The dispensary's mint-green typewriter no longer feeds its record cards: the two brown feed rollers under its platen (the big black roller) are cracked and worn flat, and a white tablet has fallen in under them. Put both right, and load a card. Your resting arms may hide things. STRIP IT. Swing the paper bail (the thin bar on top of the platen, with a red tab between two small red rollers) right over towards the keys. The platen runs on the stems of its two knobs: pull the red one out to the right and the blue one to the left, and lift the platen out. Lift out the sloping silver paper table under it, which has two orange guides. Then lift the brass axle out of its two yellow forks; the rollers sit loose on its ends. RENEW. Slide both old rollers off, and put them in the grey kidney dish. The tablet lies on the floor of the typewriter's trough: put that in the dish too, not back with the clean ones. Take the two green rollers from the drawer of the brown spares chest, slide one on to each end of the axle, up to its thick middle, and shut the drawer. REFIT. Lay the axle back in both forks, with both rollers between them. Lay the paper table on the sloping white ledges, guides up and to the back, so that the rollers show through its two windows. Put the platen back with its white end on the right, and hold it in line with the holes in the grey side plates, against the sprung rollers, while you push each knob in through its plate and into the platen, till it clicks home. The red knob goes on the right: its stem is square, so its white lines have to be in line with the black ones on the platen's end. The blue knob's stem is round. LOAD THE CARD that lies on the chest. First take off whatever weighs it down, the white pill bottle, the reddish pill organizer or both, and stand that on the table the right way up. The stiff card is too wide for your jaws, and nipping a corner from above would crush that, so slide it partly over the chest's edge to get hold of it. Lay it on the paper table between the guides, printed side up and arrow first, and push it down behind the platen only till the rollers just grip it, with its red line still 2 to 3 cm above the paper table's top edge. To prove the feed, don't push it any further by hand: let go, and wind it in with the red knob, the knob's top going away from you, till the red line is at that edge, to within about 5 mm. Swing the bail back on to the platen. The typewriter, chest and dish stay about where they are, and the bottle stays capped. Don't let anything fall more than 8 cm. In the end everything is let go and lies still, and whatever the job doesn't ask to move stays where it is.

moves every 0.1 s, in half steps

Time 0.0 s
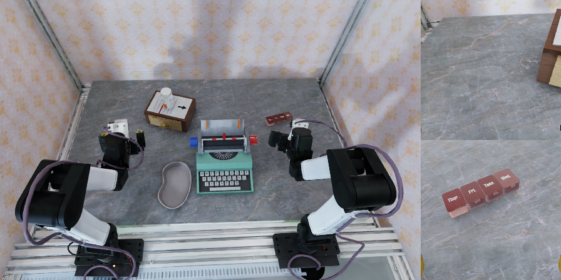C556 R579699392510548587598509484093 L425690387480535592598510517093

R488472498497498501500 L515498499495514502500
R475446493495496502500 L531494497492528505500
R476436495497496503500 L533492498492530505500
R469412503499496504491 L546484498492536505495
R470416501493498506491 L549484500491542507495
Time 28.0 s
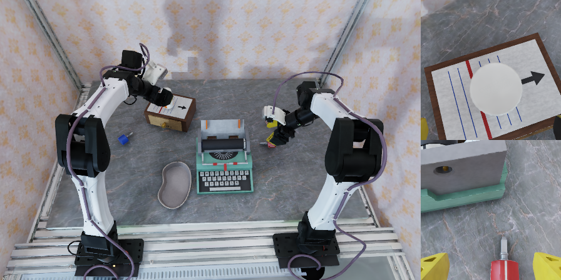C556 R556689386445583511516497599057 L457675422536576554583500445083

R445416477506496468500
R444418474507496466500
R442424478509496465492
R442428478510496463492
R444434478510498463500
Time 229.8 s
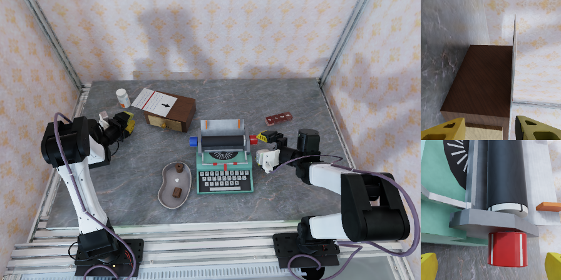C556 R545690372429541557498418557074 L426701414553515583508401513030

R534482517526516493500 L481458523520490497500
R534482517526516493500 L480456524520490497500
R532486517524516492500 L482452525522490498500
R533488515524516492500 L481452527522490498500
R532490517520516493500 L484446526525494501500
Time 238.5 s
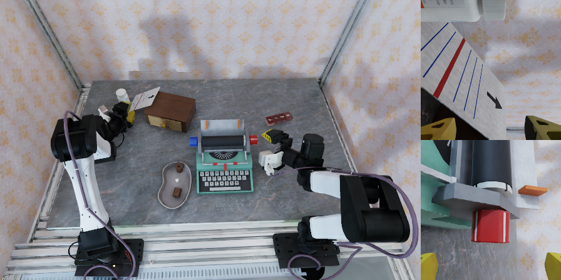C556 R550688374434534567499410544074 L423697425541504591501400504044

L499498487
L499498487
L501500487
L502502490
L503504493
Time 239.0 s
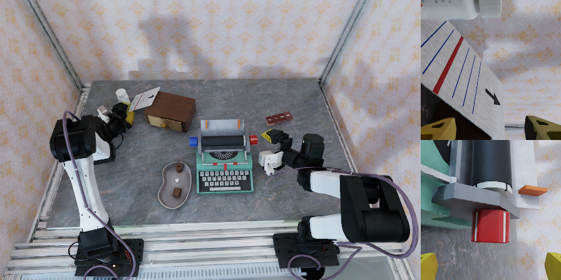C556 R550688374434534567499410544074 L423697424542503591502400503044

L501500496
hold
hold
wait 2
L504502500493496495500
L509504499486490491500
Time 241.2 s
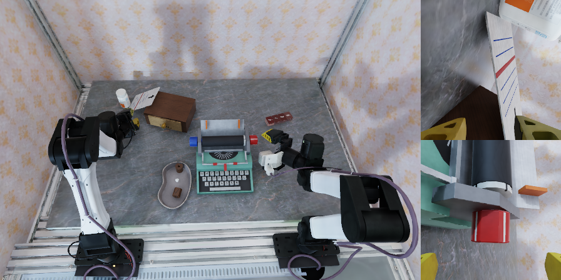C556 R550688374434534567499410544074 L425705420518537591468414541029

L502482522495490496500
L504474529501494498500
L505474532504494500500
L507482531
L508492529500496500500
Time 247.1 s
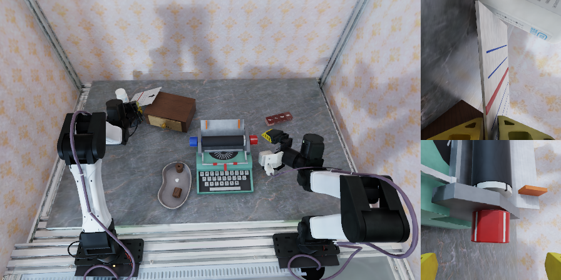C556 R550688374434534567499410544074 L427701434514535593466414538004

L510444497506502500495
L523478485496508500500
L516470476500506504500
L514458465507504509500
L513450456510504512500
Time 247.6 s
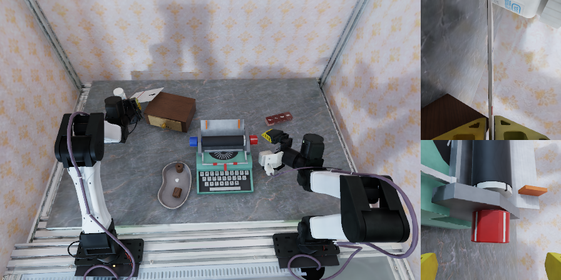C556 R550688374434534567499410544074 L428697432513535593467413537001

L510446450513504516500
L510446452516502519500
L510446452520500521500
L516446453524500522500
L521448452526500523500
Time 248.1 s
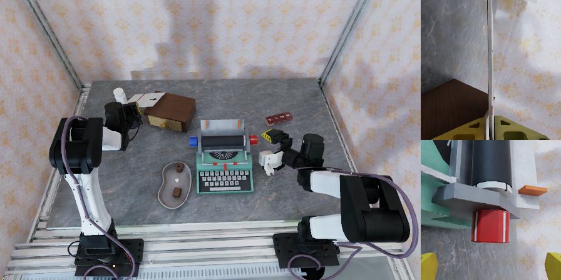C556 R550688374434534567499410544074 L430694424512531594476409533001

L527452452527498525500
L529456453527498525500
L531458454527496523500
L529462453527496523500
L516462463521496517500
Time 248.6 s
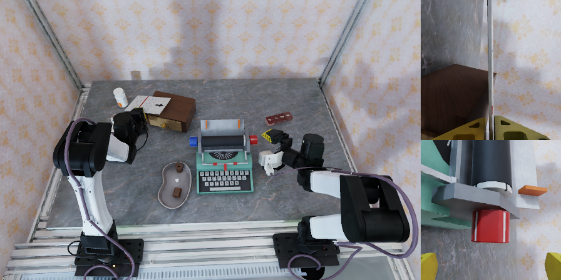C556 R550688374434534567499410544074 L437693417508523597489403523001

L513464466520496516500
L508464467520496514500
L511464466520496514500
L506464472519496512500
L502466477518496509500
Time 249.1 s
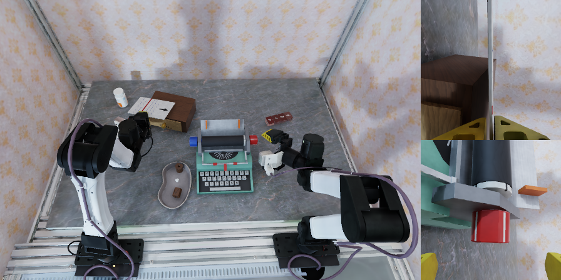C556 R550688374434534567499410544074 L441693413507518598496402519001

L499470480518496509500
L502476477516494508500
L502482479514496508500
L499492485511496504500
L492502488507496503500
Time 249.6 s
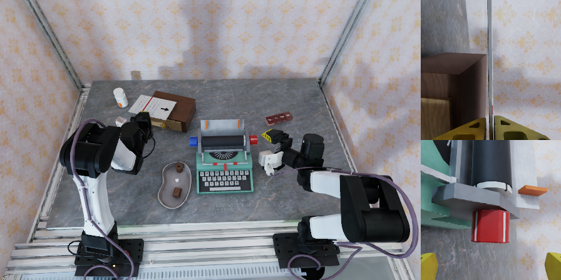C556 R550688374434534567499410544074 L442691412506513599500401513001

L492502488506496502500
L492494488506496502500
L494488489508496501500
L494486489508496501500
L494488489508496501500
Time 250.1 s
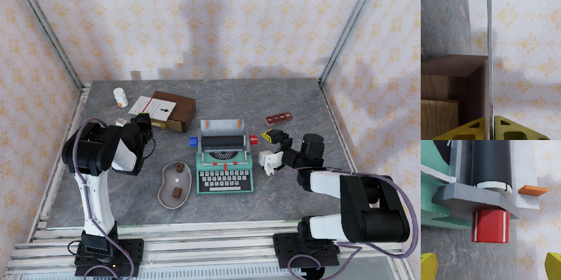C556 R550688374434534567499410544074 L442692412505513599500401513001

L494490489506498500500
L495492490
L497494492
L497496497
L498494499
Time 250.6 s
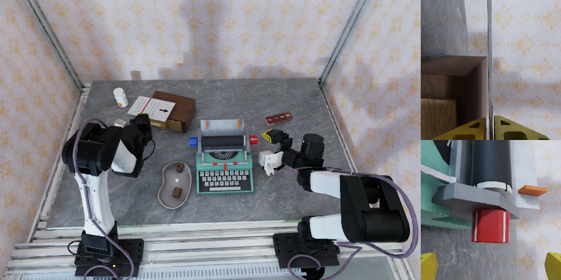C556 R550688374434534567499410544074 L441691410505511599500401511001

L498496499
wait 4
L496502505
L492506510500498500500
L492510514
L495514518
L495518518
L495514519
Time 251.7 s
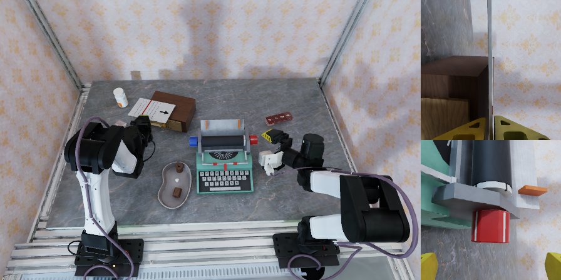C556 R550688374434534567499410544074 L441694410505512599501401512001

L495508519
L495508518
L496510516
L495510513
L495512513500500500514
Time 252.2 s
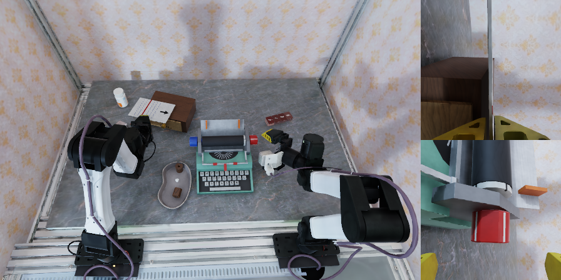C556 R550688374434534567499410544074 L441695411504510599500401510002

L495514513500500500507
L495514513500500500508
L498510512
L499504515502500501514
L499500515503500499511
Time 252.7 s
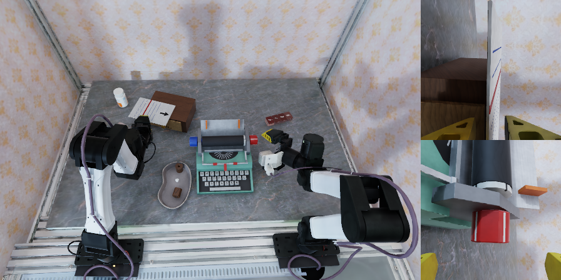C556 R550688374434534567499410544074 L441697411504512599501401512018

L499500515503500499520
L499500515503500499515
L499502515503500499508
L499502515
L498500510
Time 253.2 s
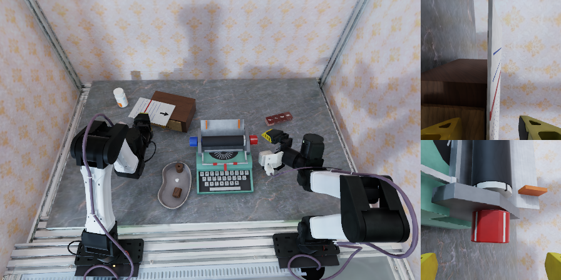C556 R550688374434534567499410544074 L441698412504511599500401511035

L498500506
L490498505
L483500506
L474500507
L476502506
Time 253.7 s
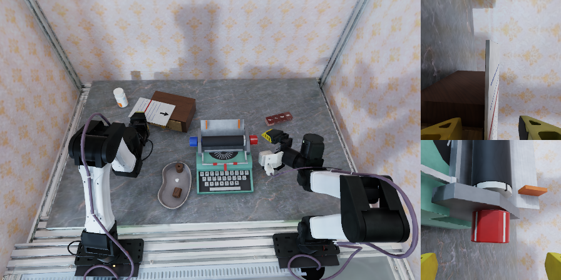C556 R550688374434534567499410544074 L436697413501510599500401510035

L481502505
L484504507499508502500
L486504508499508502500
L484504507497508501500
L487504506497508501500
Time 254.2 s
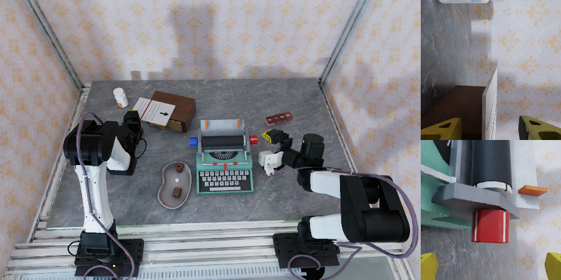C556 R550688374434534567499410544074 L430697415501509600500400509035

L492506505497508501500
L494506504497508501500
L497510503496508500500
L495512502496506500500
L494512504496506500500
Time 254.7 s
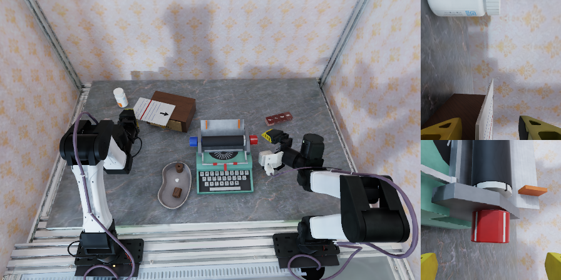C556 R550688374434534567499410544074 L426696416501508600500400508035

L499512504496506500500
L504512501495506502500
L509512499493506502500
L509512499493506502500
L509512499494506500500
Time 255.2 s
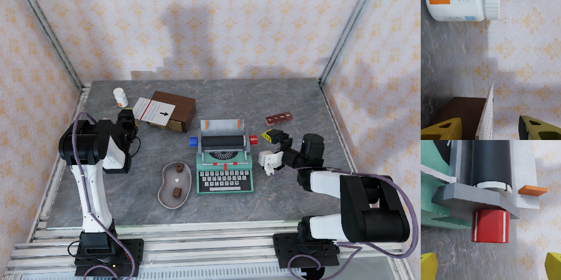C556 R550688374434534567499410544074 L425696416502508600500400508035

L509512499494506500500
L507512498494504500500
L504508500
L503504499
hold
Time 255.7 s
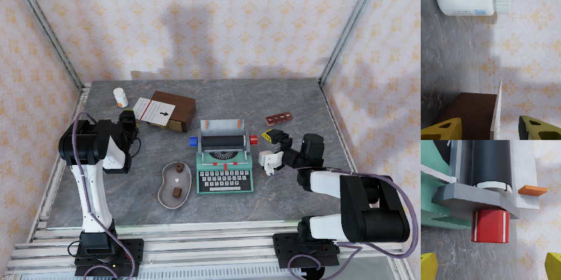C556 R550688374434534567499410544074 L426698416504511599500401511035

hold
L500494500
L500494500
L500494500
L500494500
L500494500
L500494500
L500494500
L500492500502500501487
L500490500502500501487
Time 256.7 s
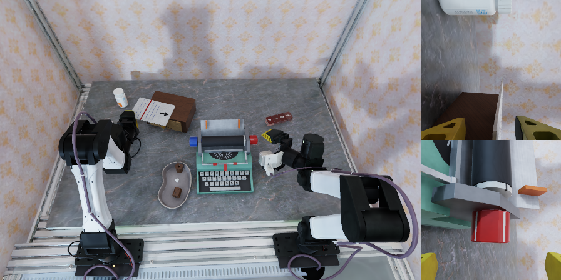C556 R550688374434534567499410544074 L426698416504512599500401512027

L500488500502500501482
L500484500502500501489
L500482500502500501490
L500478500502500501495
L500478500
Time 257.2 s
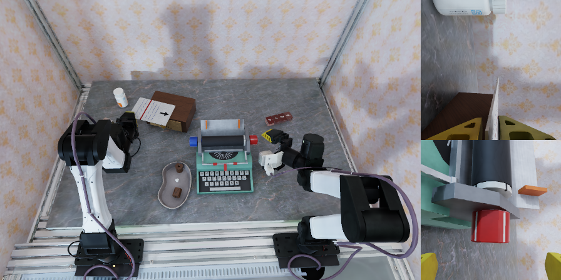C556 R550688374434534567499410544074 L426697416504511599500401511007

L500480500
L501482498500500500494
L501484498500500500494
L501486498
L501486498
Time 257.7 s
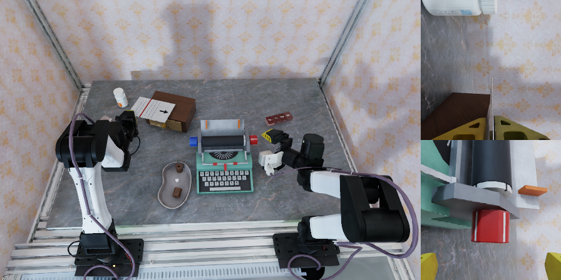C556 R550688374434534567499410544074 L426694417504510599501401510001

L501484498
L501480498
L508458497500502500500
L517438496501506503500
L547414490507516509500
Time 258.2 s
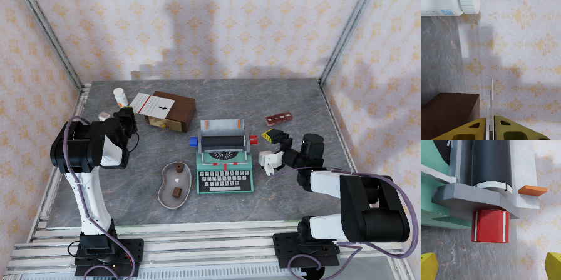C556 R550688374434534567499410544074 L426686417504508600501400508001

L572408487511528515500
L597420482514538520500
L609432480512542524500
L609442480512542526500
L606438481513542527500
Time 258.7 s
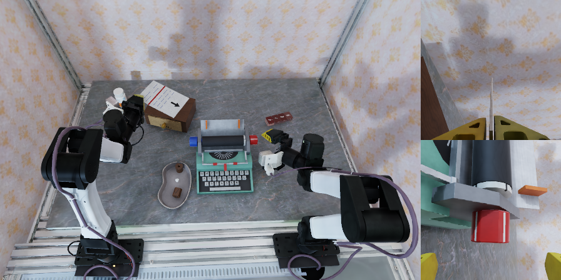C556 R550688374434534567499410544074 L443670414525499597514401496001

L605436483518544526500
L606432485522544528500
L605436484522542526500
L601442483520542525500
L579454485516532519500
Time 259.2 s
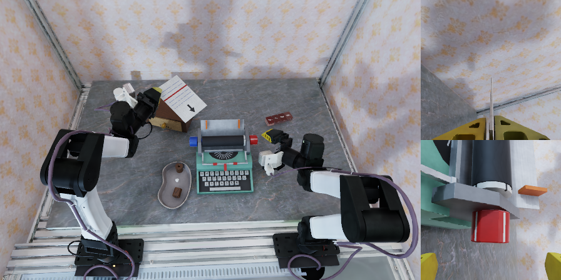C556 R550688374434534567499410544074 L461659412549494587525406479001

L577456484516532519500
L579456483516534519500
L570460484515530517500
L577458483517532517500
L583462480516534519500
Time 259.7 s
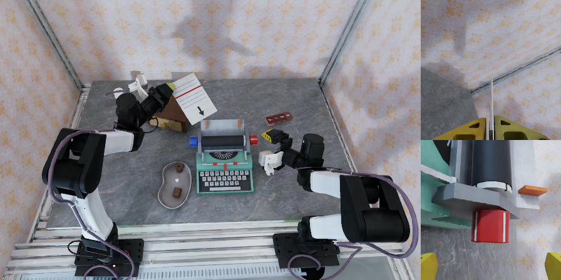C556 R550688374434534567499410544074 L474653410565492576530411465001

L568466483513528516500
L575470484514530518500
L579480483516532521500
L567486487511528517500
L577494484512530520500
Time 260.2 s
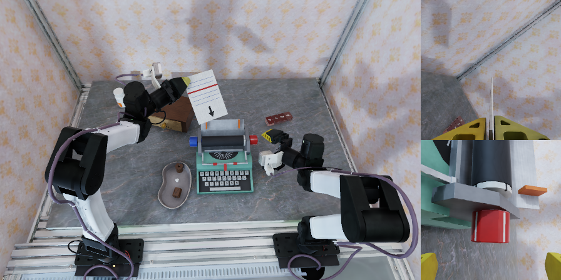C556 R550688374434534567499410544074 L487643407578490562531420448001

L582512487508534523500
L567522492505528519500
L573534494505528519500
L569546494503528520500
L567544498503526520500
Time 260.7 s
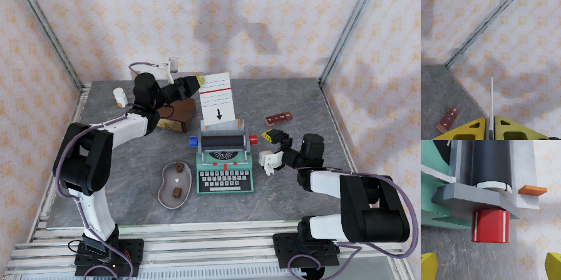C556 R550688374434534567499410544074 L500642405588493547529429435001

L556552500500522517500
L540558502499516513500
L528562506496512509500
L518560509493508508500
L511548511494504504500
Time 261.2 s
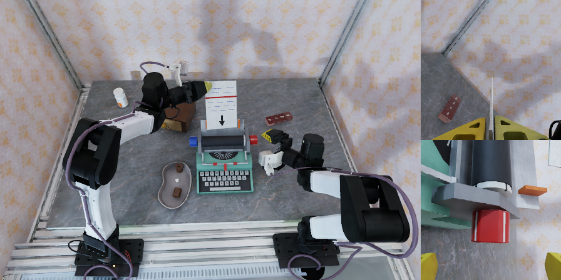C556 R550688374434534567499410544074 L504648405592498540528432432001

L508538512
L506532511
L506532511
L506532511
L506534511
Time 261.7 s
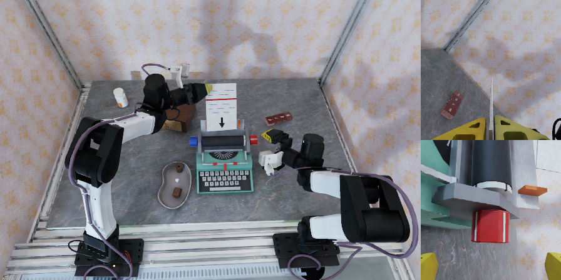C556 R550688374434534567499410544074 L505651406592499539528431433001

L507530509
L508524507
L507518505
L507518505
L507518505
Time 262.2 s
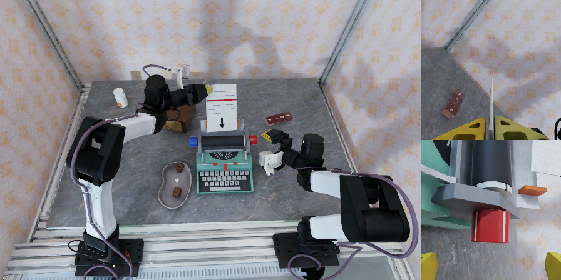C556 R550688374434534567499410544074 L505652406592499539528431433001

L507520505
L504518506
L503510503
hold
L502492501
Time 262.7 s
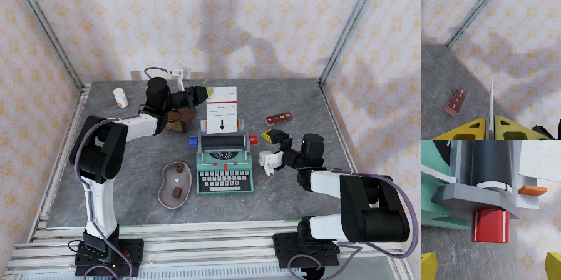C556 R550688374434534567499410544074 L505655407592500539528431433001

L500492500
L500496500
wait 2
L500512506501500503500
L501522513
L513524511
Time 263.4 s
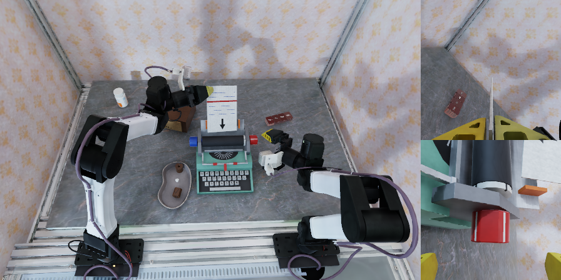C556 R550688374434534567499410544074 L506656408592499538528432432001

L523526507502502501500
L515522510502508494500
L508516514504512489500
L500510511502510488500
L498510506499512487500
